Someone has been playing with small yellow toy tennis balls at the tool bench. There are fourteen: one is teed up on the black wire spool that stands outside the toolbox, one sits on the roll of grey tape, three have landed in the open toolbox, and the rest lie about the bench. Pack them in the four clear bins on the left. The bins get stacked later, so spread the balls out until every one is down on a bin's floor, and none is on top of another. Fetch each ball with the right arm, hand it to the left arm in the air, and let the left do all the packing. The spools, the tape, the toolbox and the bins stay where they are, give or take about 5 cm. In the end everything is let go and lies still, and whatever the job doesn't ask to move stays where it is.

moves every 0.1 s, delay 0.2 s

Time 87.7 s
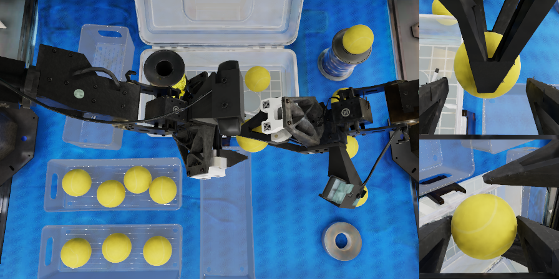C578 R516632274424565497435425504052 L516634274574567496501493400062

R495495502 L506488502500500497500
R496496501 L506488502500500496500
R498498501 L504491503
L503494502
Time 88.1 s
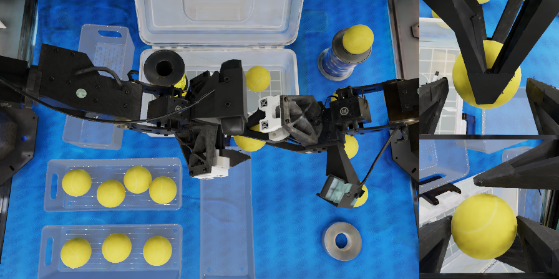C578 R515631274424565497435424505052 L517632274575566496501493400062

L502495501
L501496500
L500498500
L500498500
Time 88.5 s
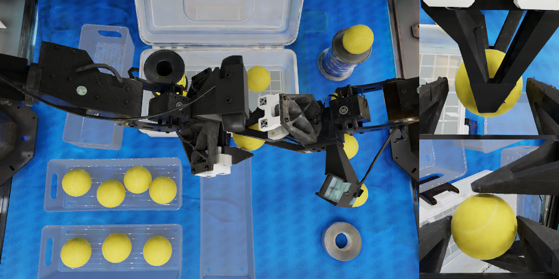C578 R515631274424564498436424505052 L518631275576565496501493400062

L500498500
L500498500
L500498500
L500498500
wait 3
L500500500500500500485
L500499499500500500485
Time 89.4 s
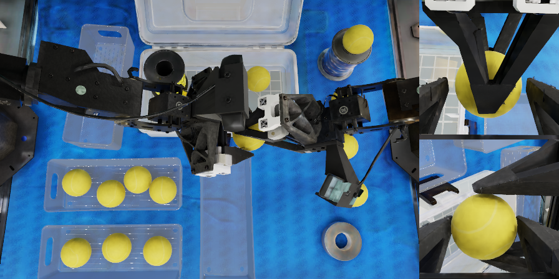C578 R515631274423564498436424505052 L518631275576565496501493400062

L500500499500500500492
L500500499500500500495
L500500499500500500495
L500500499500500500495
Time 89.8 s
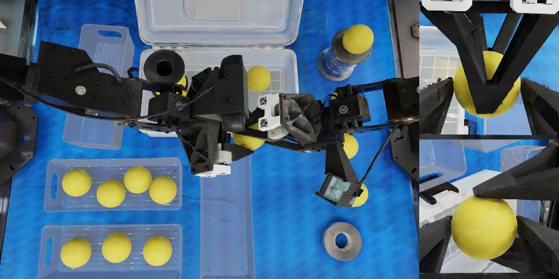C578 R515631274423564498436424505052 L518631275576565496501493400053

L500500500500500501505
hold
hold
hold
